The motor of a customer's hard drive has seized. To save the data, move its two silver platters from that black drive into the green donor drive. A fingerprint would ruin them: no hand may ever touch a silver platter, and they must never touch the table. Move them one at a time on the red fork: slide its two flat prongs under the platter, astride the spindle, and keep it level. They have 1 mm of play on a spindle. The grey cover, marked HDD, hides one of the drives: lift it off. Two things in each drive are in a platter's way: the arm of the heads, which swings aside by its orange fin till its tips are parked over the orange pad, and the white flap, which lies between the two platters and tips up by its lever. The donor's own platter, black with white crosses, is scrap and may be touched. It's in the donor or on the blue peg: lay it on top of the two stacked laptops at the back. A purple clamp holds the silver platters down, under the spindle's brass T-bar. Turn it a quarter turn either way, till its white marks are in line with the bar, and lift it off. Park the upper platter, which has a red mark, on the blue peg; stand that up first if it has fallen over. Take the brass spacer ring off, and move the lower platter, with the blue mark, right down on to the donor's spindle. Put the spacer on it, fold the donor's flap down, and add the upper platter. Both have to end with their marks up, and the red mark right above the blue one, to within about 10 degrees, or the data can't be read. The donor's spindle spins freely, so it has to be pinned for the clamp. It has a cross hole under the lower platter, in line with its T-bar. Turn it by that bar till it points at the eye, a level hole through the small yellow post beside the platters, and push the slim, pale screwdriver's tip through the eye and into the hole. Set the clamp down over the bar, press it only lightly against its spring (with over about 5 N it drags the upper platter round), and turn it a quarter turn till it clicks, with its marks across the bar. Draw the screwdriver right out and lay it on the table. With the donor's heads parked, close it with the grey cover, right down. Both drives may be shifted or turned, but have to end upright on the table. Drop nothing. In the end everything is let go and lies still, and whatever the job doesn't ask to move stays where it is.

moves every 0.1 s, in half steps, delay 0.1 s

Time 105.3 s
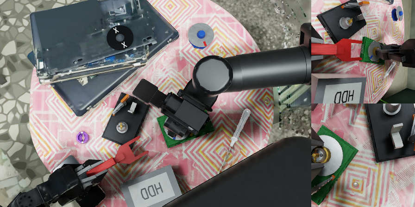C578 R517711278500600500555500583028e593634294 L467703250566565538550500413020e412608170

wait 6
R506472500500504500500
R510444502500508500500
R526460510500526500500
R541484516502540501500e562474500
R561500515500548500500e576470493
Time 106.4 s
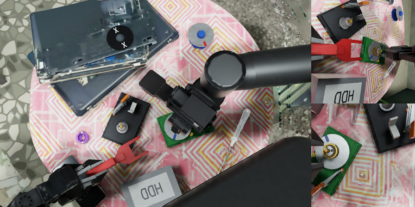C578 R521703280500600500567500575028e600631294 L467703250566565538550500413020e412608170

R563500514500552500500
R566500513498554499500
R564500512498554499500
R540500507500532500500
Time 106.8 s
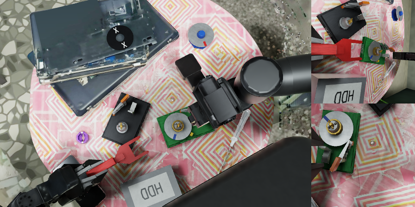C578 R534703283500600500590500543028e615626291 L467703250566565538550500413020e412608170

R513502499500506500500
hold
hold
hold
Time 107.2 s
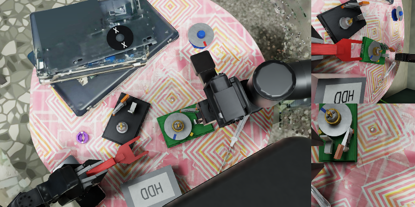C578 R538703283500600500593500536028e619625288 L467703250566565538550500413020e412608170

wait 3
R497520501
R497542501
R502542494
R505530493
R493516491
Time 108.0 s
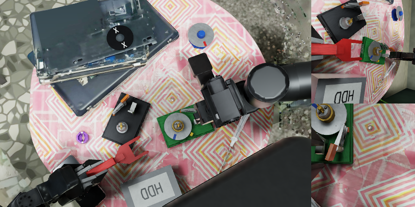C578 R537710284499600501593500536028e618627288 L467703250566565538550500413020e412608170

R482506486
R476502484
R477502487e477506510
R476500489e476504512
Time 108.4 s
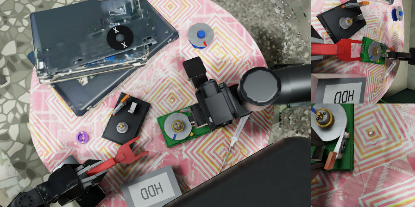C578 R533711282500600500593500536028e614629288 L467703250566565538550500413020e412608170

R476500491
R473500487
R473500485
R487500491
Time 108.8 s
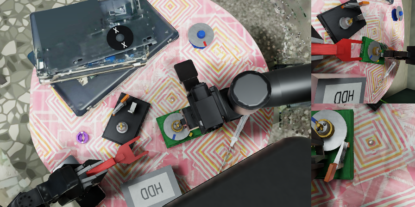C578 R528711281500600500593500536029e610631289 L467703250566565538550500413020e412608170

R497502497
hold
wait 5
R506472500502496501500 L532500540502484501490
R513444501503490503500 L565500581502468501490
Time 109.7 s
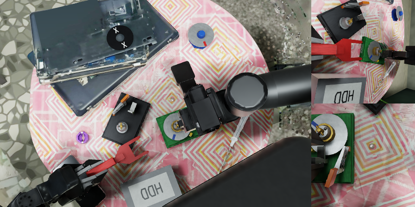C578 R527710280500600500593500536029e610631289 L467703251564566540553500415020e412610170

R520454499508478507500 L590492595501468496490
R525478497511468511500 L585492597501468498490
R535492488512458513500 L581492600503466499490
R541494488518450515500 L584490599503468499490
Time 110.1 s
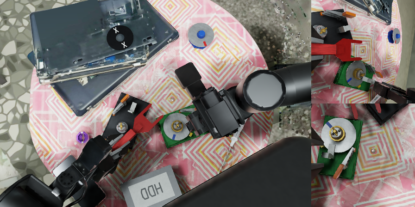C578 R531703279492600506584503554029e616625290 L483704270552566555573500431020e418623176

R546496488518446514500 L583492596501468498490
R544496485516446513500 L582492598503468499490e589592554
R544494485518448515500 L575502589501478498490e591580554
R545494483518448515500 L569512578499486497490
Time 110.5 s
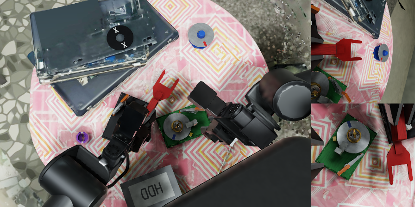C578 R538702277475596514556503583029e625616290 L499703290538565565586500449020e432641187

R532498484509470505500 L555520573500492500490
R514500491499494497500 L554522570
L552526565
L554526566
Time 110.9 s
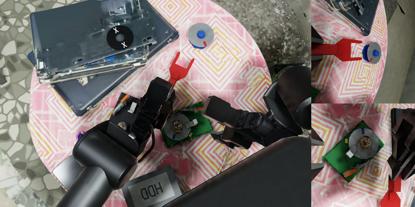C578 R543702275469594513540500591029e631611288 L512707304535565567589500454020e446649199

L532514540
L508504512
L497504501
hold
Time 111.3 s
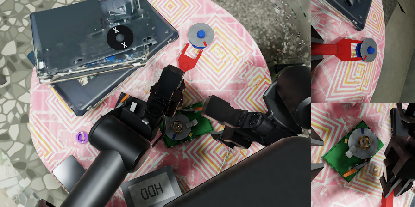C578 R543702275469594513540500591029e631611288 L517709311535565567589500454020e452651206

hold
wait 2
L499514502
L501528503
L500530500
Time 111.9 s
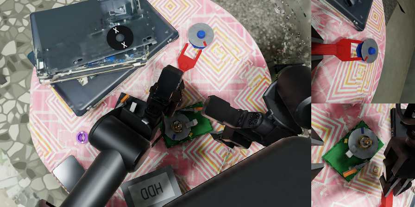C578 R543702275469594514540500591029e631611288 L517711311535565567589500454020e453651207

L503524499
L503512499
L503504497
L508500512
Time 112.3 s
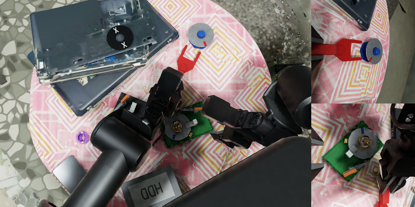C578 R543702275469594514540500591029e631611288 L517715312535565567589500454020e454651208

L516500525
L519498533
L517500532
L517500532
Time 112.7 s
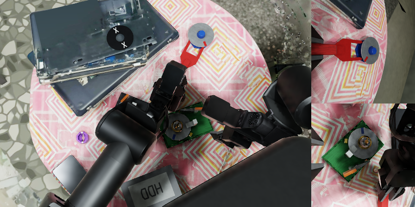C578 R543702275469594514540500591029e631611288 L520715316535565567589500454020e457652211

L517500532
L515498527
L510500523e504490529
L511500521e501490530
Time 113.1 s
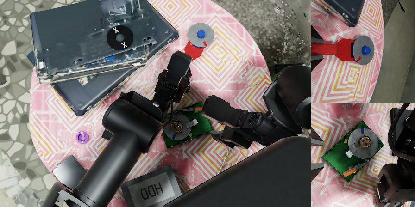C578 R543702275469594514540500591029e631611288 L523715322535565567589499454020e461651217

L508498523
L508498514
L502500505
hold
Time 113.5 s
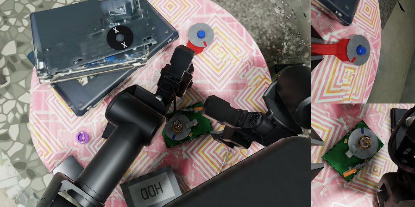C578 R543702275469594514540500591029e631611288 L524715326535565567589500454020e462650221

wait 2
L502494501
L500490500
L500488500
L496492500
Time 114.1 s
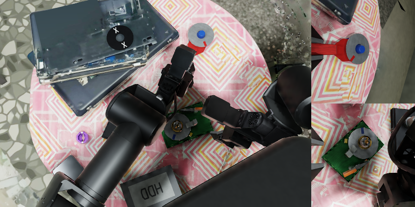C578 R543702275469594514540500591029e631611288 L525714325536565567588500453020e462649221

L495490502
L495488502e484492509
L495482502e481492510
L495480502
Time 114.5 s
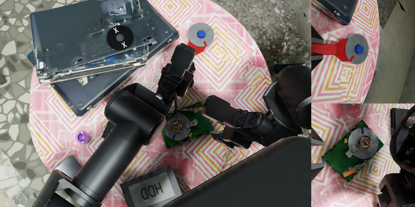C578 R543702275469594514540500591029e631611288 L525712325535565567589499454020e460649222

L500476500
L497472501
L497480503
L494490504
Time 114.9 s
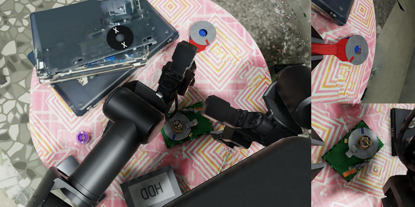C578 R543702275469594514540500591029e631610288 L525708325536565567588500453020e458648222

L496498500
L496498500
L495500502
L495500502
L496500500
L496500500
L495500502
L495500502
L496500500
L496498500
L496500500
R545500522 L483476478
R590500544 L470454456
R575502533 L462456443502508501490
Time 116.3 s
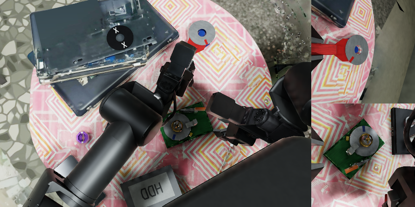C578 R548702278468594513540501592029e634607287 L523704322535565567589500453020e454648220

R526502504 L463464434502516501490
R500500494 L457484428500524500490
R502500494 L460494425500530500490
R501500496 L453498426501532503490
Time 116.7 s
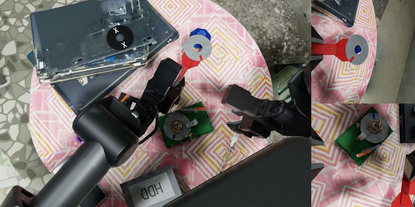C578 R554702281469594514541500591029e638600285 L515698308545565561581499441020e440644211

R501502496 L457496428499534502490
R501502496 L455500429499532502490
R501502496 L455498429502532501490
R501502496 L456500425502532501490
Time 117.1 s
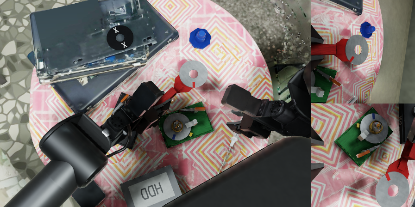C578 R554702281469594514540500591029e638600285 L507698293559565548564499423020e426635202

R501502496 L456502425499532502490
R501502496 L457506428499528502490
L456506430502524501490
L457518428500514500490
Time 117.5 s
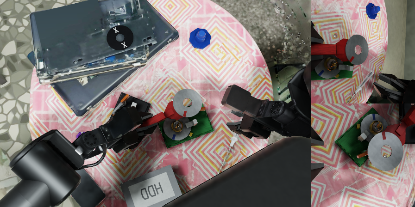C578 R554702281469594514540500591029e638600285 L499698278568565534545500411020e418626194

L455530429497504501490e489478444
L476522452e497492463
L493508484
L499496502
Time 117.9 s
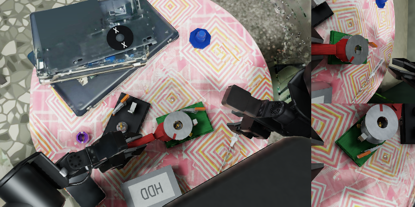C578 R554702281469594514541500591029e638600285 L492702267569565531541499409020e415622186

L499498502
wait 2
L499506502
L501514503
L501518503
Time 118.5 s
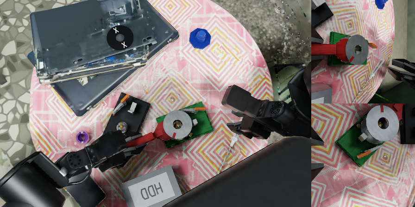C578 R554702281469594514541500591029e638600285 L492703267569565531541500409020e415623187

L502518501
L501518498
L501518496
L501516496
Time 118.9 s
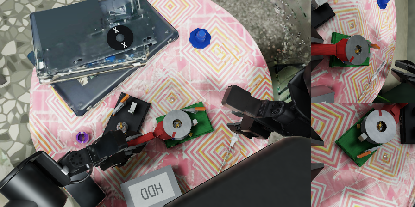C578 R554702281469594514540500591029e638600285 L492706268569565531541500409020e417625187

L501514496
L501508498
L501504498
hold
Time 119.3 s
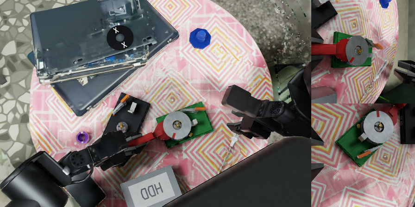C578 R554702281469594514540500591029e638600285 L492708268569565531541500409020e417626188

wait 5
L501500498
L501502498
L500504500
L500506500
L500508500
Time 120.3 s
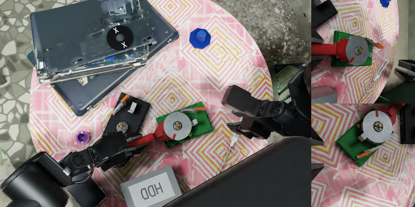C578 R554702281469594514540500591029e638600285 L492709267569565531541500409020e417626188

L500508500
L500508500
L500508500
L500504500
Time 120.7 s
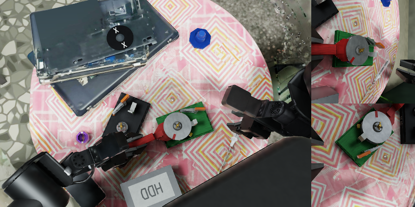C578 R554702281469594514540500591029e638600285 L492710267569565531541500409020e418627188

hold
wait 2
L492500499
L486500497
L481502495
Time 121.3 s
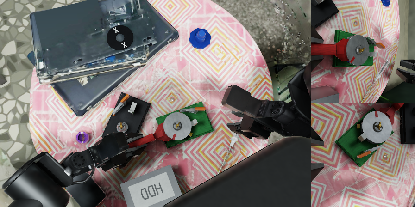C578 R554702281469594514540500591029e638600285 L492710267570565531541500409020e418627188

L481502493
L476502491
L469500490
L462500487
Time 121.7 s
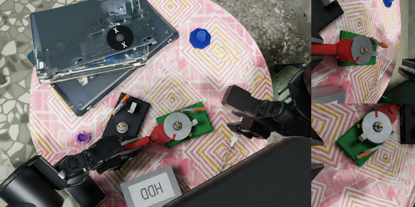C578 R554702281469594514540500591029e638600285 L488711265570565531541500409020e417625186

L460500487
L461502485
L462500487
R452500496494506489500 L458472486
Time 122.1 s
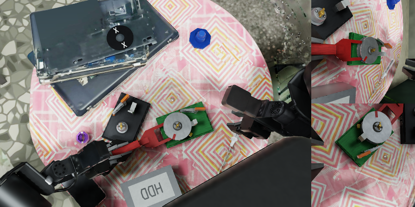C578 R554702281469594514540500591029e636602286 L481711262570565531541500409020e415621183

R403500495487512478500 L455442485
R360490506490512481500 L439436498502476501490
R367494511490514477500 L424446514502452501490
R369496505488514476500 L415476508499442502490
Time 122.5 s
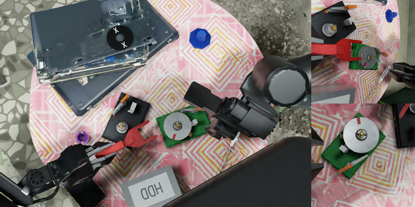C578 R537702278487599506549501587029e618618294 L470701261565564540552500415020e411612177

R371496506488514476500 L413492509499436502490
R422498506494508489500 L410500506499434502490
R473500509 L411498508500436500490
R504502506 L411500508498436499490
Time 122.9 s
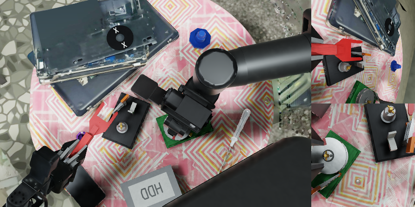C578 R517702278499600499556501583029e593628299 L451699264538565566586501449020e410603170

R503500503e495480519 L411498508500436500490
Re493474523 L411504508500436500490
R502496507 L411514508500436500490
R502496505 L441548509500456500490
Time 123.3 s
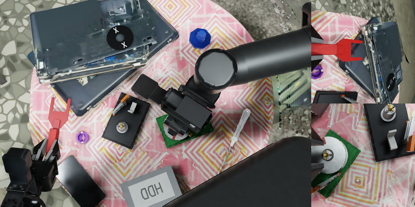C578 R517702278499600500556501583029e593626301 L431700266502565576600500497020e410603169

L470578506500478500490
L485584501500490500490e529572507
Re492480516 L493580495e533566504
Re491476518 L495554496
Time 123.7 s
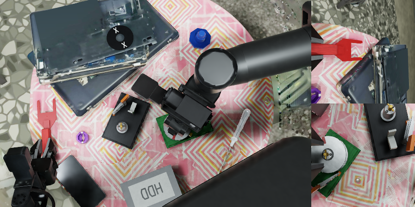C578 R517702278499600499556501583029e592625302 L425714267491565575599500512020e414614171

R502498505 L496532499
L494512504
L497504503
L498502499498500499525
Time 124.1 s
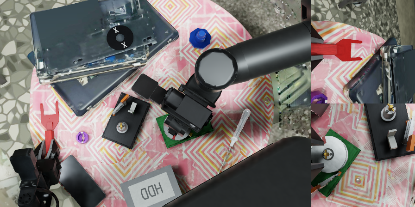C578 R517702278500600500556500583029e592623304 L425720267490565576599500513020e417620171

L498502499498500499525
L497500501500500500519
L497500501500500500505
hold
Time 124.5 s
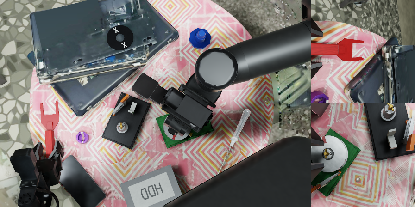C578 R517702279500600500556500583029e592623304 L425720267491565575599500513043e416619171

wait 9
R498526499 L500464500
R497550497501502498500 L500430500
R500548494 L499446504
R500534494 L501482503
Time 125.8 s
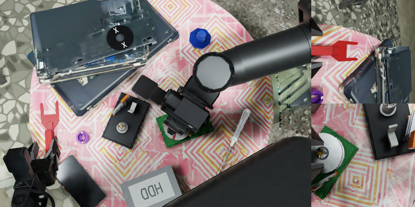C578 R517708279500600501556500583029e591624303 L424712267490565575599500513043e414614170

R501516498
R500506496
R500502496500500500482
R500502496500500500482
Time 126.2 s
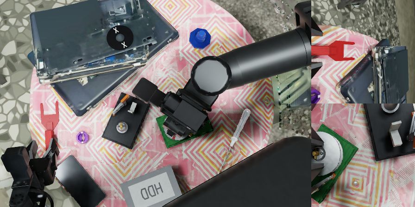C578 R517710279500600500557500582026e590625302 L424711267491565575599500513043e414613170

R499502497500500500488
R501502498500500500493
R501502498500500500493
R501502498500500500493
R501502498500486500490
R501502498500472500490
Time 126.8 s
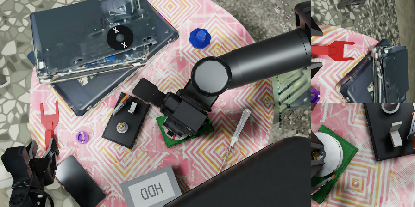C578 R517711278500600500555500583019e589625303 L424711267490565575599500513043e414613170

R500500500500468500490
R500500500500468500490
R500502500501468498490
R500502500501468498490
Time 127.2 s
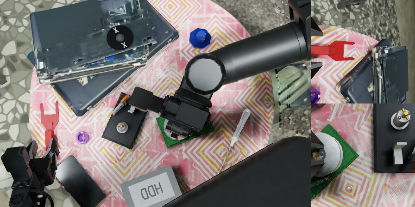C578 R517711278499600500535500594019e586623305 L425711267490565575599500513043e414613170

R500500500500468500490
R500500500500468500490
R500502500501468498490
R500502500501468498490
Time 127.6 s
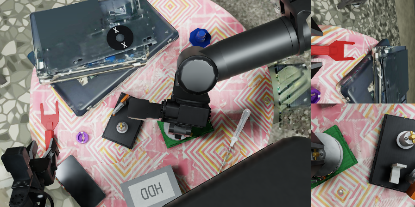C578 R517711278499600500512500599019e581621306 L425711267490565575599500513043e414613170

R499500502500468500490
R499500502500468500490
R500500500503468499490
R500500500503468499490
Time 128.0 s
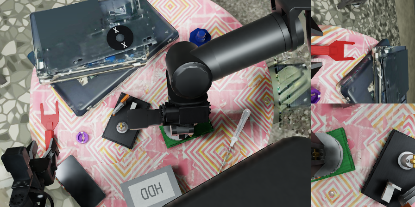C578 R517711278500600499489501599019e576618308 L425711267490565575599500513043e414613170

R500500500500466500490
R499500502500466500490
R499500502503468499490e470464516
R499500502503468499490e468458517
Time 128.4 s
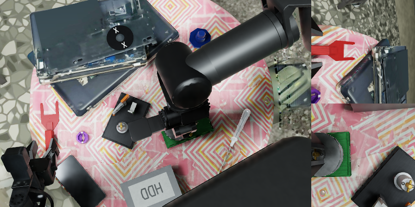C578 R517711278500600499465501594019e572615310 L425711267490565575599500513043e414613170

R499500502502466501490
R499500502502468501490
R499500502502468501490
R499500502502466501490
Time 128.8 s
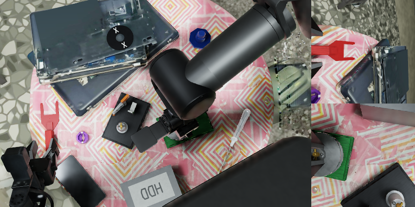C578 R517711278500600500444501583019e567608312 L425711267490565575599500513043e414613170

R499500502502468501490
R499500502502468501490
R499500502502466501490
R499500502502466501490
